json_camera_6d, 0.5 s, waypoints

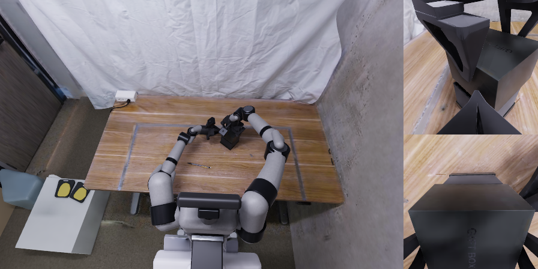R 178 -18 1264, 0 56 83, -73 -57 38, 87. L 121 -20 1290, 97 6 25, 8 85 -52, 0. Camera 1196, -1 -53 -85
{"right": {"position": [0.178, -0.018, 1.264], "rotation": [-0.681, 0.609, -0.406, -0.732, -0.566, 0.379], "gripper": 0.087}, "left": {"position": [0.121, -0.020, 1.290], "rotation": [0.239, -0.528, -0.815, 0.083, 0.847, -0.524], "gripper": 0.000}}

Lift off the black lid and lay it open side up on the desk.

{"right": {"position": [0.184, -0.018, 1.225], "rotation": [-0.727, 0.355, -0.589, -0.610, -0.727, 0.315], "gripper": 0.080}, "left": {"position": [0.073, -0.029, 1.288], "rotation": [0.242, -0.532, -0.812, 0.074, 0.844, -0.531], "gripper": 0.000}}
